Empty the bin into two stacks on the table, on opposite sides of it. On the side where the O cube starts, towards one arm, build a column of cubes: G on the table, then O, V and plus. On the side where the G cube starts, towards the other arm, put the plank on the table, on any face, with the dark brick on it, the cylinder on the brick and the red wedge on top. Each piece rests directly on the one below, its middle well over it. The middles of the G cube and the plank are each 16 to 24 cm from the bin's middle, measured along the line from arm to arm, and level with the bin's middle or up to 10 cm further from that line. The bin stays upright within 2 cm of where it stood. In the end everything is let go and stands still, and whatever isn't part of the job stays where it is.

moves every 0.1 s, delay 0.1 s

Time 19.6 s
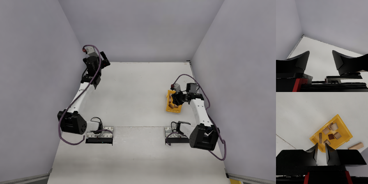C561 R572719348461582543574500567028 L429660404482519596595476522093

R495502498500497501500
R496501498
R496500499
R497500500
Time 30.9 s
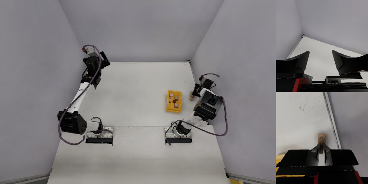C561 R626735375518579558595501469015 L429660404482520596595476522093

R500503499
R499503500
R499503500500500501517
R499503500500500501517
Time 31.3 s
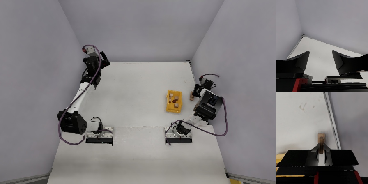C561 R626735375517579559596501471015 L429660404482520596595476522093

R499503499499501501516
R499503499
R499503499
R499503499
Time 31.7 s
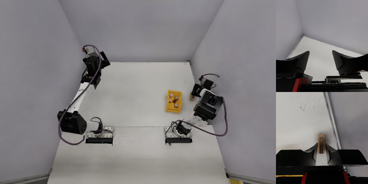C561 R626735375517578560596502471031 L429660404482520596595476522093

R499503499
R498490496
R498478492
R498478492
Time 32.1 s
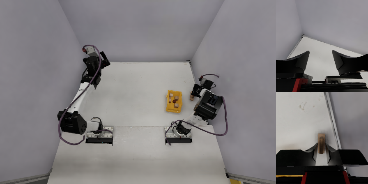C561 R625736375516580558596502471031 L429660404482520596595476522093

R500477496
R503479501503501498500
R504484502
R504484503503501498500
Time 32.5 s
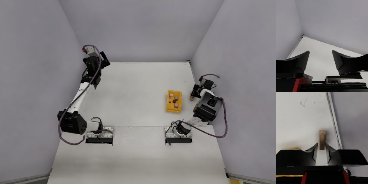C561 R624734373515581557596503471031 L429660404482520596595476522093

R504484503503501498500
R504485504503500498500
R504487504
R503493504
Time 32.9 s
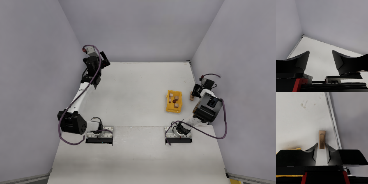C561 R625732373516580558595502470031 L429660404482520596595476522093

R501498501
hold
hold
R493487495499502502500
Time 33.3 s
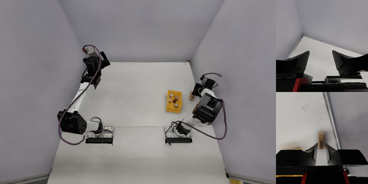C561 R625730373517579559595502470031 L429660404482520596595476522093

R486472490498505503500
R479470490496511507500
R474474493496517509500
R470489493493521513500
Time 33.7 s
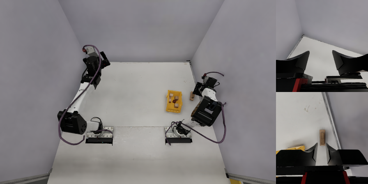C561 R623722372518579559594504466031 L429660404482520596595476522093

R466502490490523516500
R468506488488525517500
R471504490489526517500
R472506491488527516500
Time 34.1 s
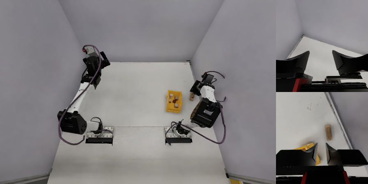C561 R614719371517585550585514449031 L429660404482520596595476522093

R472510490487527517500
R471511489486527517500
R471510489486526516500
R472507489487526515500
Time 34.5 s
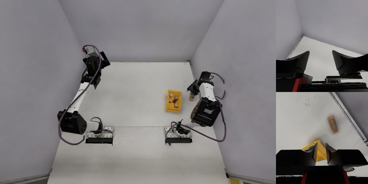C561 R607718370514590541568521430031 L429660404482520596595476522093

R472505491488526515500
R471504491488526515500
R470505491487526516500
R469505491487525516500
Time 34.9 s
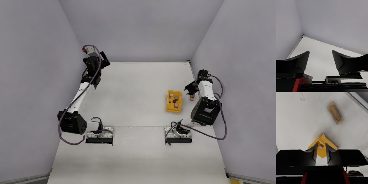C561 R599715369509594533548525416031 L429660404482520596595476522093

R469504491487525516500
R468503490487525516500
R467503491487525517500
R467499491488525517500
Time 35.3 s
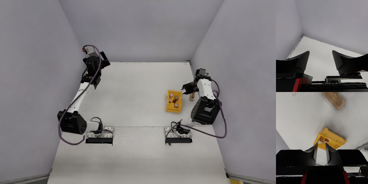C561 R592713368502597525524524406031 L429660404482520596595476522093

R466496491489525516500
R466494491490525516500
R465492491491525516500
R466499489490525516500
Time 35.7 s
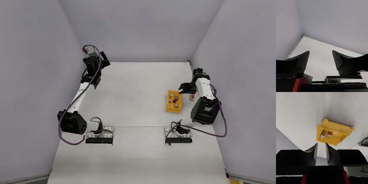C561 R584711368494598519500519402031 L429660404482520596595476522093

R467506488490525516500
R476522488489521514500
R484535486487516512500
R491540489488512509500
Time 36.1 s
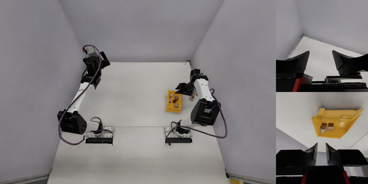C561 R577711367485597517477514404031 L429660404482520596595476522093

R494537494491509506500
R495534495492507505500
R496531493492505504500
R496528493493503503500
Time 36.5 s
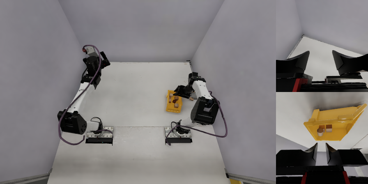C561 R575717366482597515469509405031 L429660404482520596595476522093

R497525492493502503500
R497516492495501502500
R497507493497500501500
R497506492497500501500
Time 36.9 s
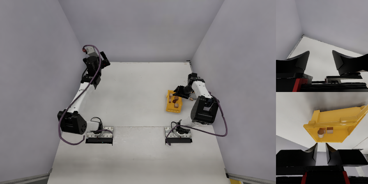C561 R575719367481597516468509406031 L429660404482520596595476522093

R497507492497500501500
R497507492497500501500
R497507492496500501500
R497507491496500501500
R497508491496500501500
R497507491496500501500
R497507491496500501500
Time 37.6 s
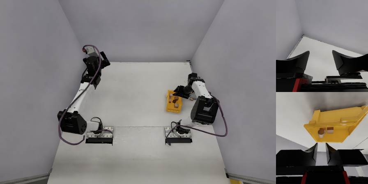C561 R575720367481597516468510406031 L429660404482520596595476522093

R498505494497500501500
R498503496
R499502497
R499502497
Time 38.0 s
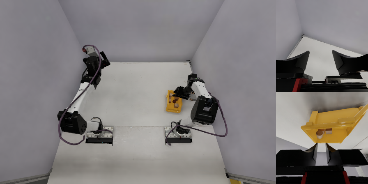C561 R575721366481597514468508406031 L429660404482520596595476522093

R499501498
hold
hold
hold
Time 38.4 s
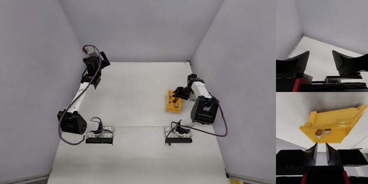C561 R575721365481597513468507405031 L429660404482520596595476522093

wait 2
R499503508
R497505514
R497506518501500500500
R498507517
R500505516504500499500
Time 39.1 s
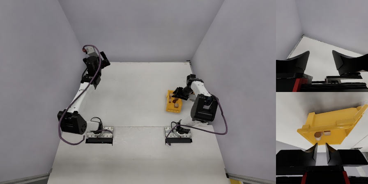C561 R574724365480597510467503405031 L429660404482520596595476522093

R501504514504500499500
R500507510
R500510507501500500500
R499510505
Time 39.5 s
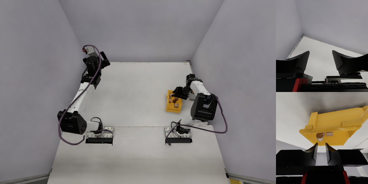C561 R574725368480597512467505406031 L429660404482520596595476522093

R500508503
R502505503502500499500
R502503504
R502503504
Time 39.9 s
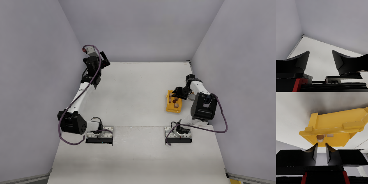C561 R574726368480597512467505406031 L429660404482520596595476522093

R501502504
R501502504
R501502503
R501501503
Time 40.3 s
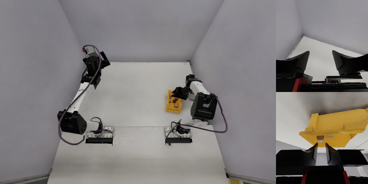C561 R574726368480597513467506406031 L429660404482520596595476522093

R501501502
hold
hold
hold
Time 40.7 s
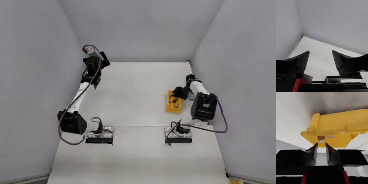C561 R575726369480597514467507406031 L429660404482520596595476522093

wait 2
R500505499
R500509499
R501513499
R501514501
R501511502
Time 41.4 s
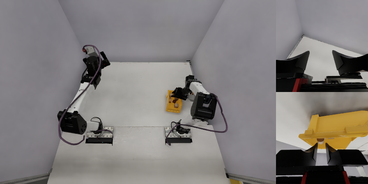C561 R574729368480597514467507406031 L429660404482520596595476522093

R501510503
R501509503
R502510501
R501509501
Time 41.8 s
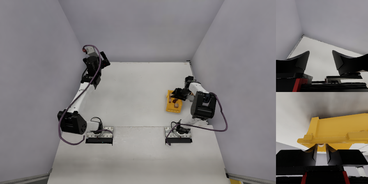C561 R575732369480597514467507406031 L429660404482520596595476522093

R501507501
R501505501
R501503501
R501502500
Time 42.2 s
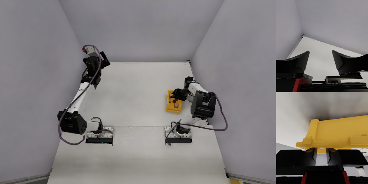C561 R575733369480597514467507406031 L429660404482520596595476522093

hold
R501502500
hold
hold
hold
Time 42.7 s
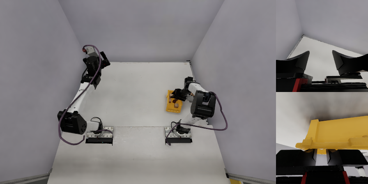C561 R575734369480597514467507406031 L429660404482520596595476522093

hold
hold
R500500500500500500487
R500500500500500500487
R500500500500500500489
